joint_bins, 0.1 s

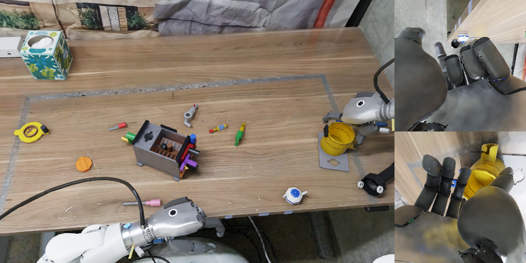R joints -17 -74 -47 -62 -65 56 -10, 523 -474 75, -14 21 -97, 84 54 0, 89, tips -60 111 239, -57 224 238, -92 134 186, -105 129 163, -107 127 139. L joints 64 39 35 -99 53 -46 13, 236 -73 65, -7 -63 -77, 70 -58 41, 21, tips -70 145 218, -68 177 218, -36 153 135, -15 153 131, 1 157 123. Camera 23 -17 876, 55 -3 -84, -5 -100 0

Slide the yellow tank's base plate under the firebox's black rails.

128 129 127 130 126 128 126 244 128 128 128 128 128 128 128 128 128 128 128 128 128 128 128 128 128 128 128 128 128 128 62 128 128 128 128 128 128 128 128 128 128 128 128 128 128 128
